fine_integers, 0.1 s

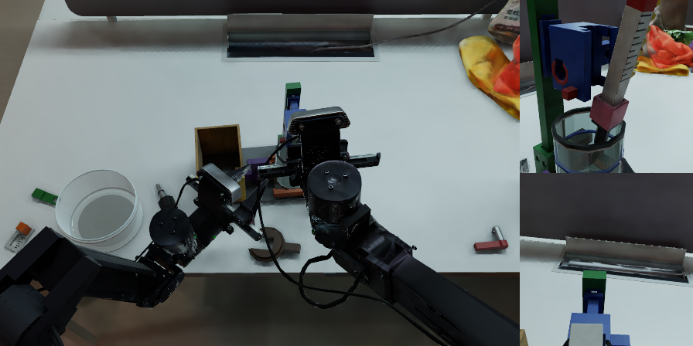R 418 -50 281, 97 17 -18, 18 -98 1, 14. L 403 35 151, 78 -63 4, -63 -78 4, 40. Camera -4 -5 852, 51 4 -86, 6 -100 0
41757,-5049,28084,-23234,-2221,-19432,1383,40343,3506,15139,17892,-5925,18349,4037

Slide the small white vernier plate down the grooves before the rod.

42767,-4748,28100,-23929,-2362,-18515,0,40342,3507,15160,17881,-5934,18339,4016
